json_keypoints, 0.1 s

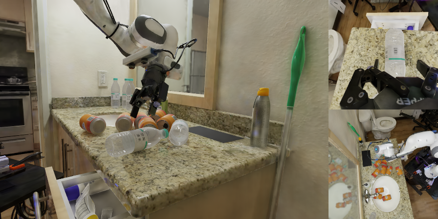R 238 -546 100, -56 3 -83, 37 90 -23, 84. Camera -294 -838 211, 92 38 -15, 38 -92 3
{"arm": {"points": [305.7, -548.9, 198.9, 219.0, -592.5, 111.4, 257.5, -499.3, 88.0]}}

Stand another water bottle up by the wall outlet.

{"arm": {"points": [305.2, -551.5, 198.3, 218.5, -594.9, 110.5, 257.6, -501.3, 87.3]}}
